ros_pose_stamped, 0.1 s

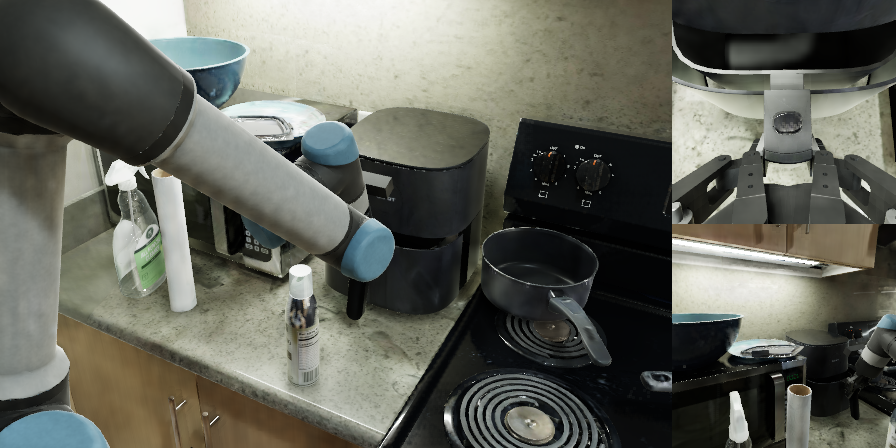R 596 -72 63, 38 -3 -92, -7 -100 0, 31. Camera -247 -422 648, 79 37 -48, 43 -90 0
pose: {position: {x: 0.5963, y: -0.0716, z: 0.0631}, orientation: {x: 0.980, y: -0.035, z: 0.195, w: 0.006}}
gripper: {position: 0.0311}

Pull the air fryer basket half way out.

pose: {position: {x: 0.5673, y: -0.0704, z: 0.0644}, orientation: {x: 0.980, y: -0.034, z: 0.197, w: 0.006}}
gripper: {position: 0.0000}
